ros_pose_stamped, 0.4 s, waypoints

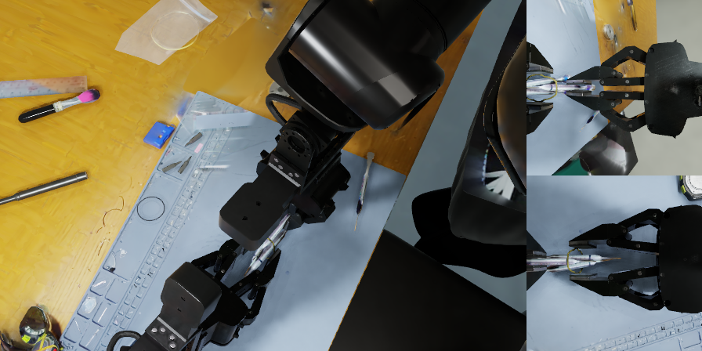R 289 -43 41, 2 21 -98, 100 -8 0, 6. L 293 11 27, -8 -93 -35, -100 9 0, 28. Camera 155 207 961, 19 -28 -94, -83 -56 0
right_pose: {position: {x: 0.2888, y: -0.0434, z: 0.0408}, orientation: {x: -0.732, y: -0.673, z: -0.080, w: 0.071}}
right_gripper: {position: 0.0063}
left_pose: {position: {x: 0.2926, y: 0.0112, z: 0.0271}, orientation: {x: 0.555, y: -0.604, z: 0.384, w: 0.423}}
left_gripper: {position: 0.0277}

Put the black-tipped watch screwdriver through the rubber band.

right_pose: {position: {x: 0.2893, y: -0.0206, z: 0.0375}, orientation: {x: -0.733, y: -0.672, z: -0.077, w: 0.070}}
right_gripper: {position: 0.0196}
left_pose: {position: {x: 0.2926, y: 0.0113, z: 0.0270}, orientation: {x: 0.555, y: -0.604, z: 0.385, w: 0.423}}
left_gripper: {position: 0.0172}
